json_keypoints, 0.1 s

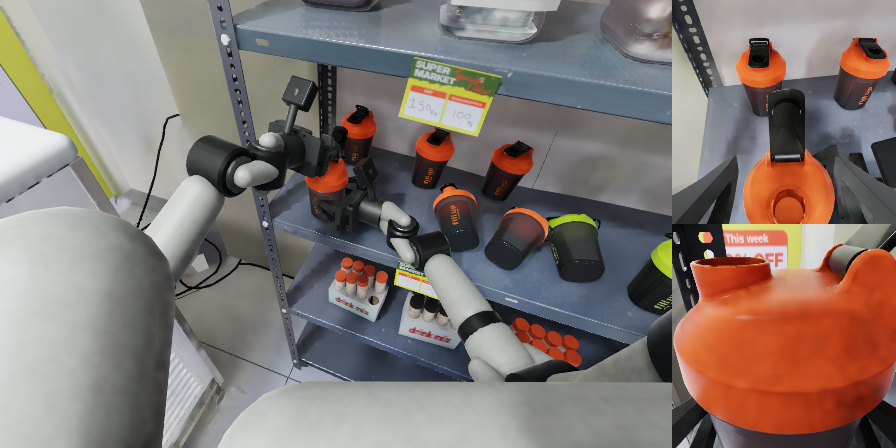R 610 74 62, 53 85 -5, 85 -53 -1, 77. L 595 86 194, 79 -49 -37, -53 -85 -1, 61. Base. Camera 63 62 532, 70 -1 -72, 0 -100 1
{"right": {"points": [546.8, -28.1, 67.9, 568.9, 99.3, 62.6, 651.4, 48.0, 61.8]}, "left": {"points": [500.4, 145.1, 238.7, 573.5, 52.0, 193.6, 616.7, 120.7, 194.7]}, "base": [0.0, 0.0, 0.000]}

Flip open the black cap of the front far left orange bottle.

{"right": {"points": [546.9, -28.1, 68.2, 573.8, 96.3, 62.8, 646.3, 51.3, 62.1]}, "left": {"points": [500.2, 145.0, 238.4, 573.1, 51.5, 193.3, 616.8, 121.2, 194.5]}, "base": [0.1, 0.0, 0.000]}
